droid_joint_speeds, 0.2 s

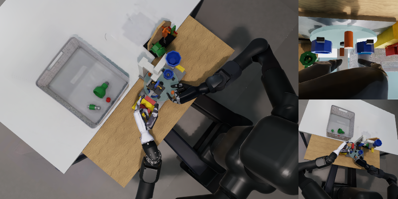R joints -36 -41 65 -31 -113 -4 18, 382 -60 88, 82 11 -56, -12 99 1, 30, tips -31 96 160, -34 144 176, -32 94 110, -52 98 108, -68 101 103. L joints -38 45 -55 -25 -53 6 35, 415 47 198, -1 -100 9, 100 -1 1, 55, tips -7 103 161, -6 180 165, 9 105 109, 27 109 111, 48 115 108. Camera 356 140 1351, 6 -8 -99, -81 -59 0

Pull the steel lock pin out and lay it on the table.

[0.00, 0.00, 0.01, 0.03, -0.01, 0.02, -0.05, 0.41, 0.000, 0.000, 0.000, 0.000, 0.000, 0.000, 0.000, 0.000, 0.000, 0.000, 0.000, 0.000, 0.000, 0.000, 0.000, 0.10, 0.27, 0.03, 0.08, -0.03, -0.22, -0.23, 0.05, 0.000, 0.000, 0.000, 0.000, 0.000, 0.000, 0.000, 0.000, 0.000, 0.000, 0.000, 0.000, 0.000, 0.000, 0.000]
